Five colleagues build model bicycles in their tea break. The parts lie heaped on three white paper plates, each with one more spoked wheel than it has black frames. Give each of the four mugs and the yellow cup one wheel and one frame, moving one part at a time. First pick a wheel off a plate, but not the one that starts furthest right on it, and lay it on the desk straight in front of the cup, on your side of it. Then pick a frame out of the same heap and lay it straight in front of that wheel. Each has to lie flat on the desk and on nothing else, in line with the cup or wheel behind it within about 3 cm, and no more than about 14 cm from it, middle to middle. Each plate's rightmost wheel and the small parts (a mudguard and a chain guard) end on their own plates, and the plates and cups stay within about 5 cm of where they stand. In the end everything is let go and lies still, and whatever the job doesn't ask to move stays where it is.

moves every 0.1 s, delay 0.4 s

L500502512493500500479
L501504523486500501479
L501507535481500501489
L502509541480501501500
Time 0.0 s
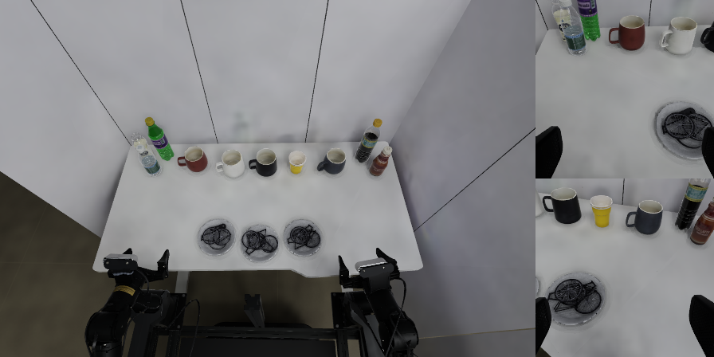C560 R561704308491548587599492515100 L416704310504551586600499496100

L502506532487501500500
L505510530488502500500
L509515532486504500500
L509514529488504500500
L515516528488507500500
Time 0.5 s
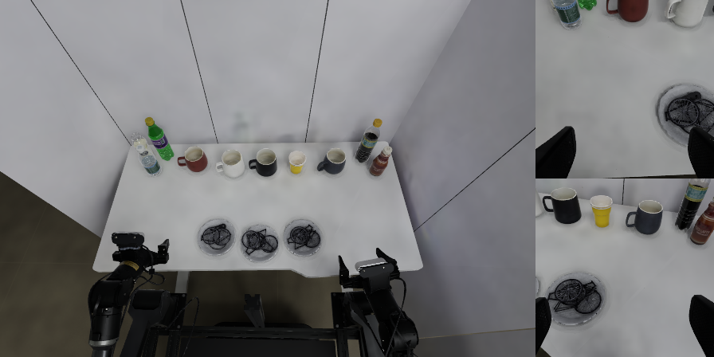C560 R561704308491548587599492515100 L416707320503569572600500496080

L520519527488509500500
L520518524489509500500
L523522522489510500500
L525525521489510501500
L526525519489510501500
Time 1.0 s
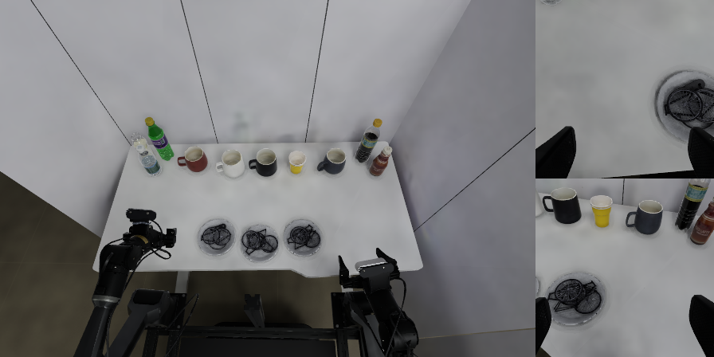C560 R561704308491548587599492515100 L419714331506582556600500491080

L526527517489509501500
L526530515489509501500
L527532514489509501500
L527534511489509502500
L528535508489509502500
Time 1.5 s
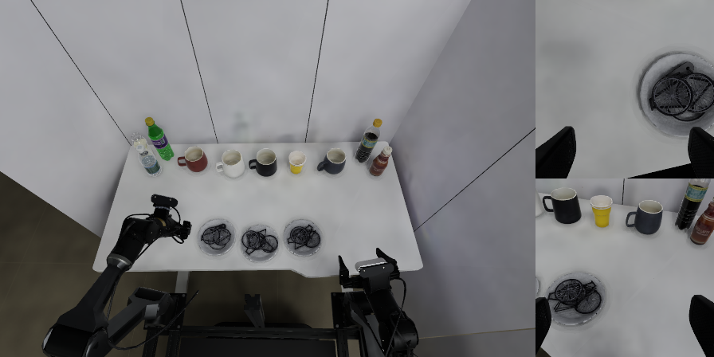C560 R561704308491548587599492515100 L427724339510591539597499477080

L527534506490509502500
L520524504493506501500
L517521502494505501500
L516519501495505501500
L515520500495505501500
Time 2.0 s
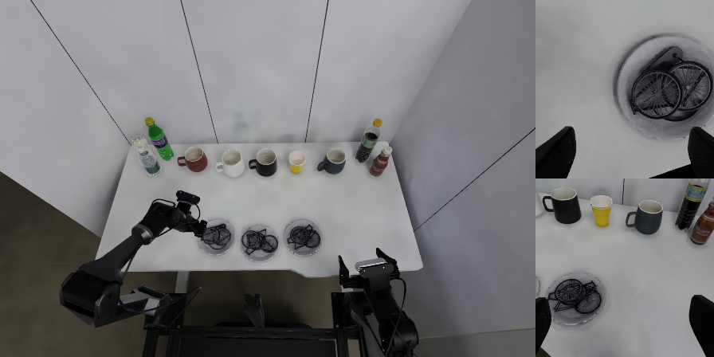C560 R561704308491548587599492515100 L436737342510597522594498467080

L513517500496504500500
L512514501497503500500
L511511500497502500500
L510510500498502500500
L508509500498502500500
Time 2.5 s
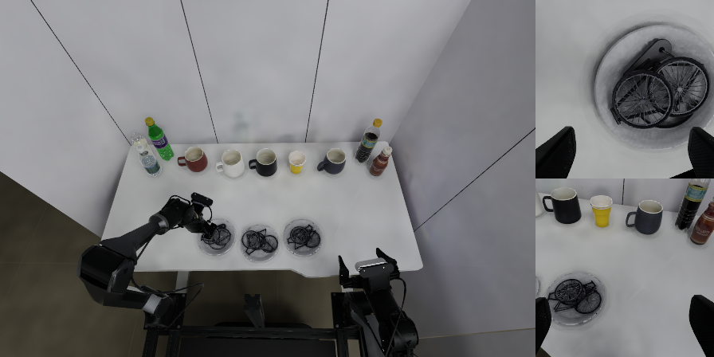C560 R561704308491548587599492515100 L442747343508599511591497459080

L508509499
L508509499498502500500
L507507500
L505505500
L505502500
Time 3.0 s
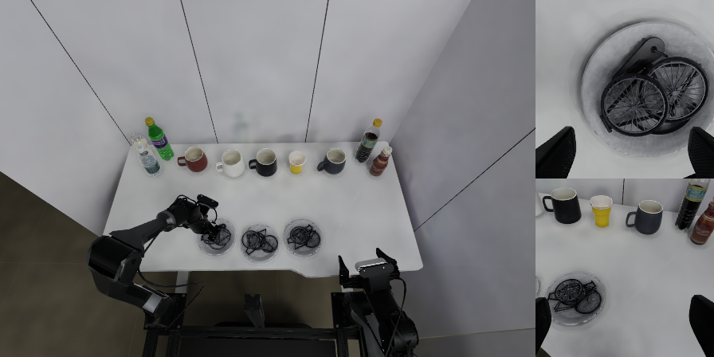C560 R561704308491548587599492515100 L444751343507600507590497456080

L505501500
L504502500
L504502501
L503501501
L503500500
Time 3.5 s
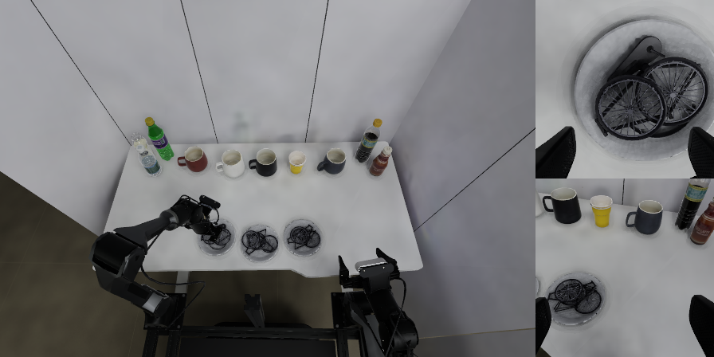C560 R561704308491548587599492515100 L445753342506600505589497455080

hold
hold
hold
hold
L499508503499504498500
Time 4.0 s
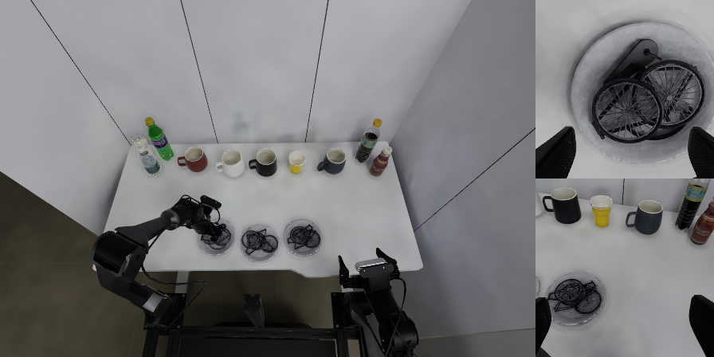C560 R561704308491548587599492515100 L446754342507600505589497455080

L498517506498508497500
L498523506497511496500
L499525505497511496500
L500521503498508497500
L501517502499505498500
L500510501
L498506500
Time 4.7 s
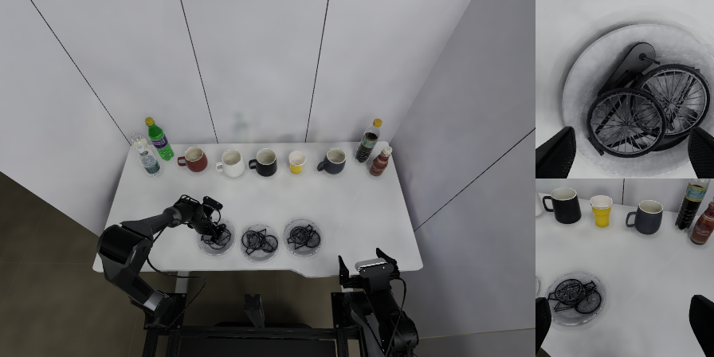C560 R561704308491548587599492515100 L447759343510599502585492447080

L497504499
L497503498
L497503498
L496502498
L496502498
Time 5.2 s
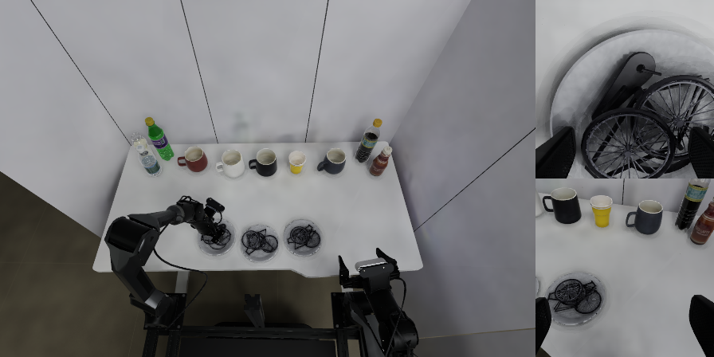C560 R561704308491548587599492515100 L448764344513599500581489442080

L497502498
L497502498499499500481
L497502498499499500481
L497502497499499500490
L497502497
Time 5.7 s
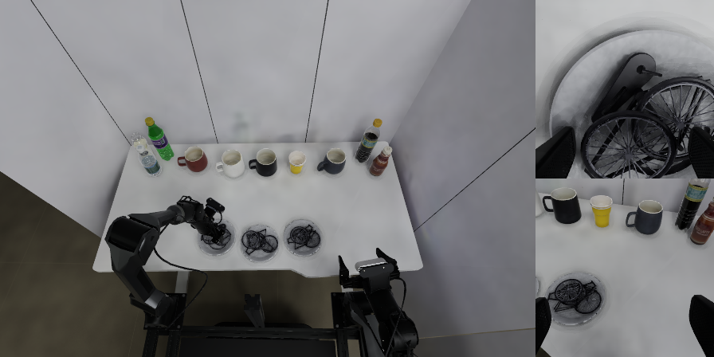C560 R561704308491548587599492515100 L448764344513599500581489442080

L498501497
L498501497
L498495498500500501506
L498489498
L498478498
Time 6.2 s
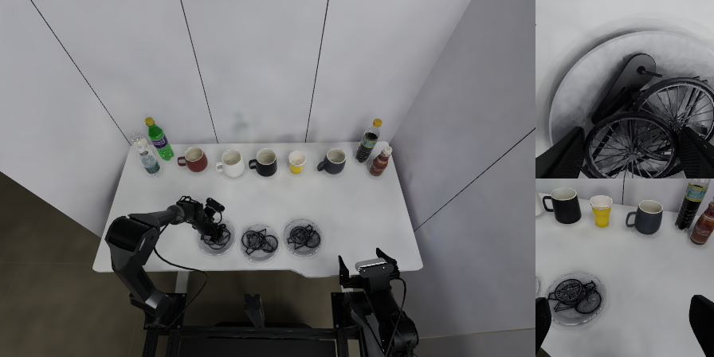C560 R561704308491548587599492515100 L448764345514599500581489443066

L499467499
L500473500
L501482503
L502490504
L502491504
L502491504
L502491504
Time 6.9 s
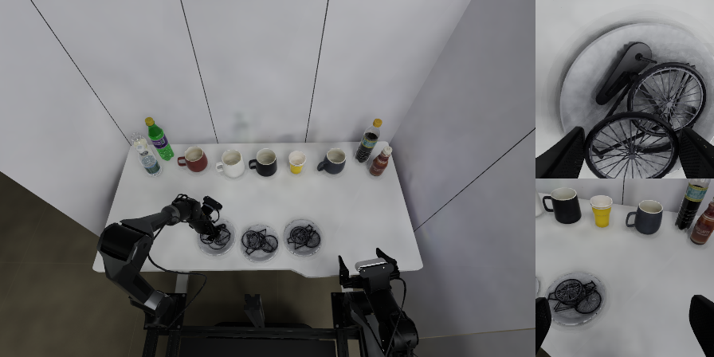C560 R561704308491548587599492515100 L446758343513599500582489443066

L502494504
L502496502
L501498501
hold
hold
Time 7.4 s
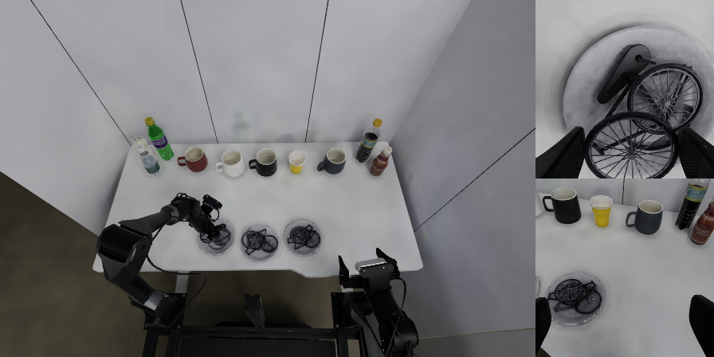C560 R561704308491548587599492515100 L447757344513599500582489443066

hold
L496500511500497501500
L491500522500493501500
L484502533499491502500
L479504537498491502500
L478505538498492502500
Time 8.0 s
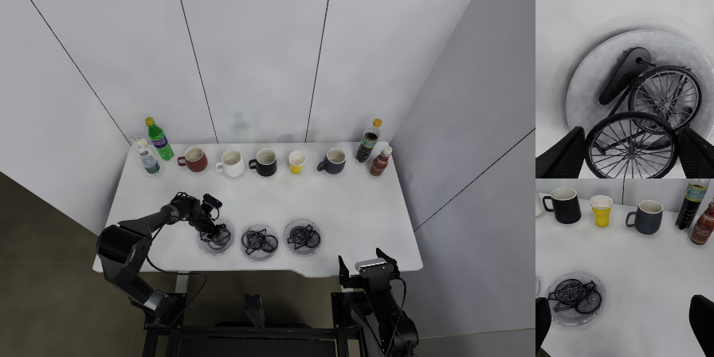C560 R561704308491548587599492515100 L447756345513599501582490443066

L484505525498494502500
L484506525498495502500
L483506529498494502500
L480506536498493502500
L483506527498494501500
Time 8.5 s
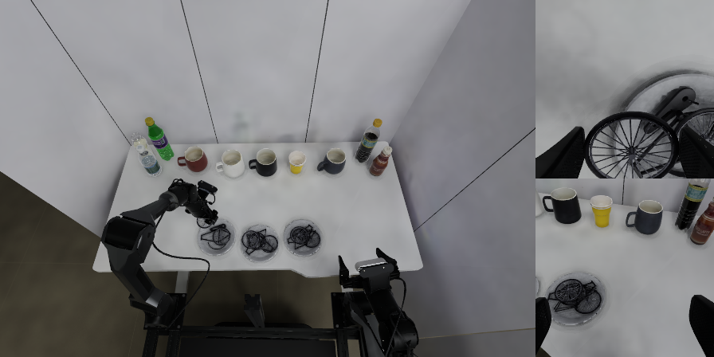C560 R561704308491548587599492515100 L442755359511599503587492452066

L483507526498494501500
L481508529498493502500
L479508536498493502500
L483507526498494502500
L482509526498494502500
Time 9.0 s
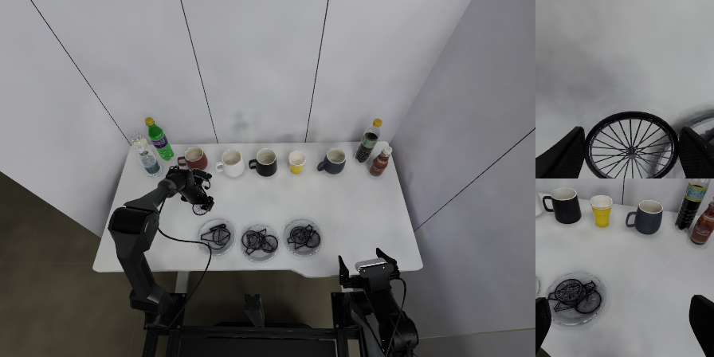C560 R561704308491548587599492515100 L436755372509600504591493458066

L481511529498493501500
L481512533498493501500
L485510524498494501500
L485512519498494501500
L486513516498493502500
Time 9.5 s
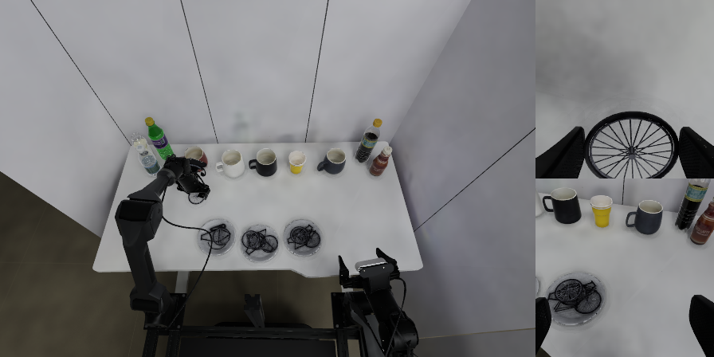C560 R561704308491548587599492515100 L430757385507600504594495465066

L488514515499494501500
L488513513499494501500
L490511510499495501500
L492512506498496501500
L493512503498497501500
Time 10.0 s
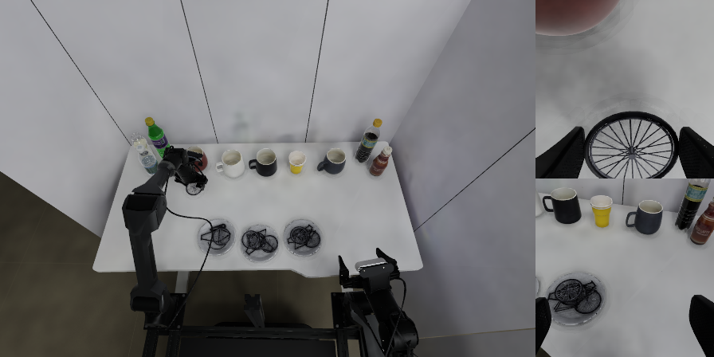C560 R561704308491548587599492515100 L425760395505600504596496473066

L493514502
L494514502
L494512502
L495510501
L495509501
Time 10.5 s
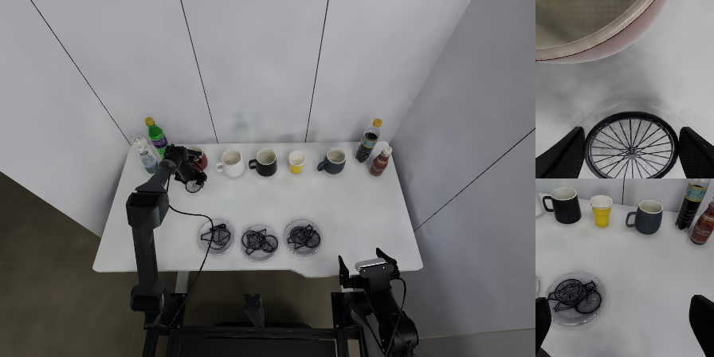C560 R561704308491548587599492515100 L423763399504600504597497477066

L495508501
L495507500
L496506500
L496506500
L495506500500499500514
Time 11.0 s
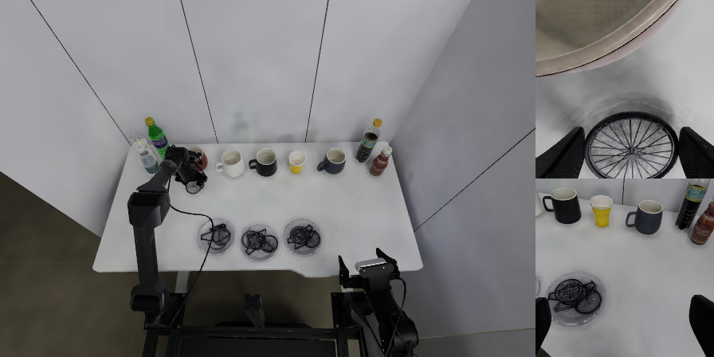C560 R561704308491548587599492515100 L423765399504600503597497477066

L495506500500499500514
L497505500500499500509
L498505500
L499503500
L499502499
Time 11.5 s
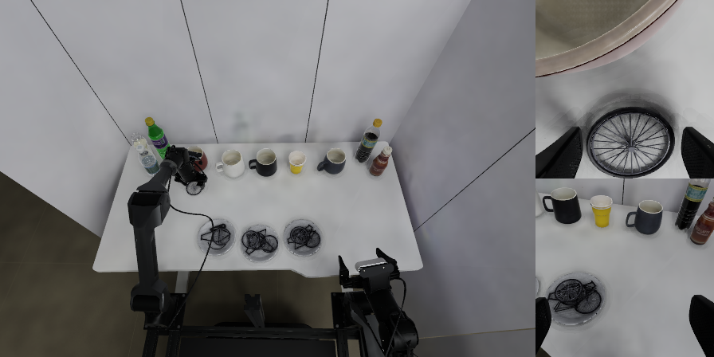C560 R561704308491548587599492515100 L423766399504600502597497477074

hold
hold
hold
hold
hold
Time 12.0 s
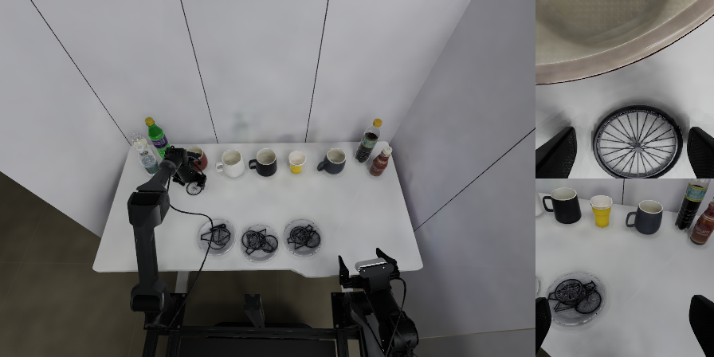C560 R561704308491548587599492515100 L422767399503600502598497478079

L503489496
L505479492500499500500
L512474481500498500460
L519473472500497500460
L524477466500497500460
L519484476500498500468
L519488477501497500481
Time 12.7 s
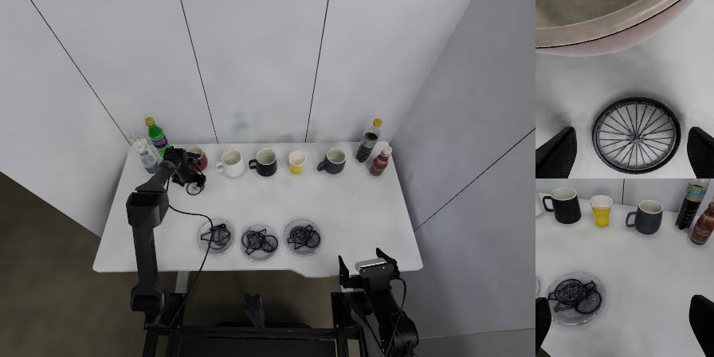C560 R561704308491548587599492515100 L422765398503600503598497480072

L520490473501497501493
L523491466501497501500
L519492474
L519494474502497500500
L521495471502497500500
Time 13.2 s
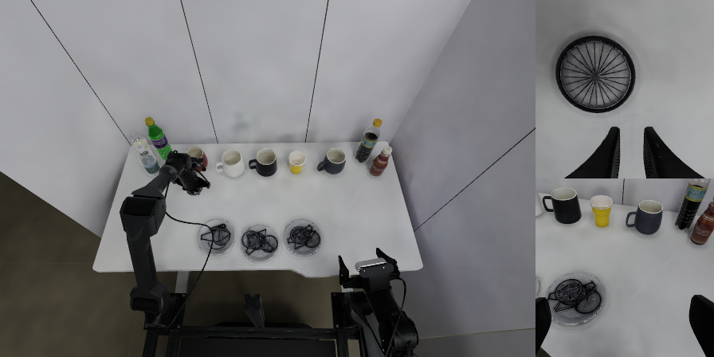C560 R561704308491548587599492515100 L429758386503600501599497484016

L524496465501496500500
L520496473
L520497473501497500500
L521499471502497500500
L523500466501497500500
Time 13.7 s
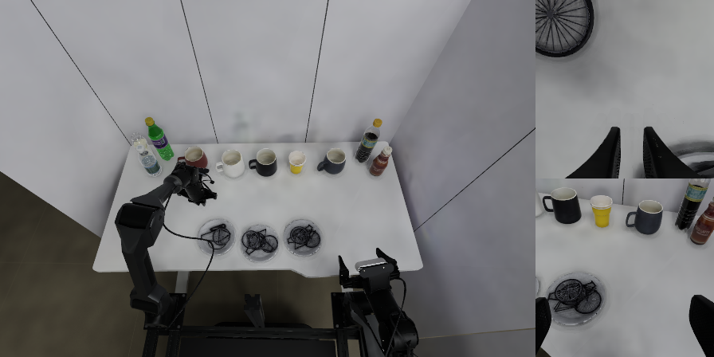C560 R561704308491548587599492515100 L436757372502600501599498488015

L519500474
L517501477501497500500
L515501479502497500500
L514502479501497500500
L513501482
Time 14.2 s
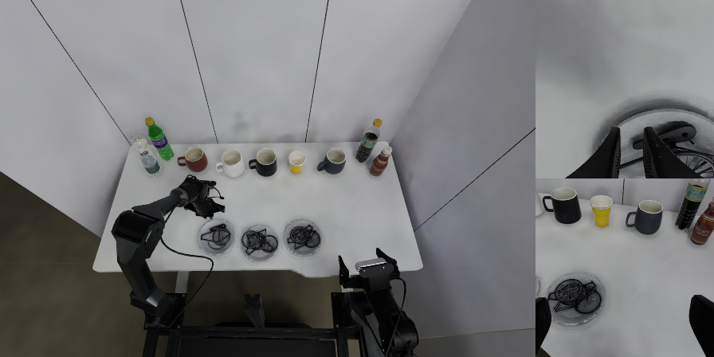C560 R561704308491548587599492515100 L444757359501600501600499493015

L511500487
L509500490501499500500
L508500492501498500500
L507500492
L506500492501498500500
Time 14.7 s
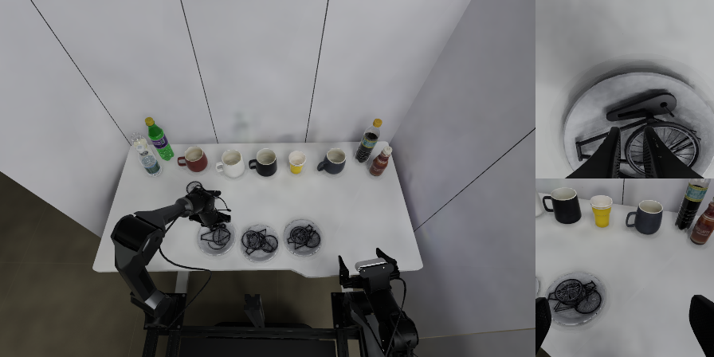C560 R561704308491548587599492515100 L449758351500600501600500497015

L506500492
L507500493501499500500
L506499495
L504498498
L502498499
